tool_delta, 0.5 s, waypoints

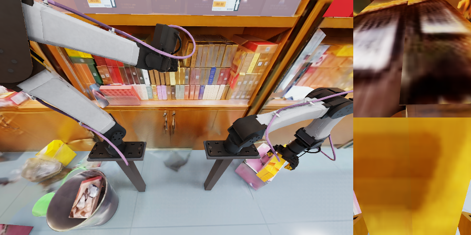R 626 666 330, -1 100 1, 57 1 -82, 79. L -44 185 573, 2 30 96, 100 3 -3, 49. Camera 928, 1 69 73, 100 -1 0

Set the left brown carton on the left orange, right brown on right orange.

R505496424499502501501 L506482426504503497460
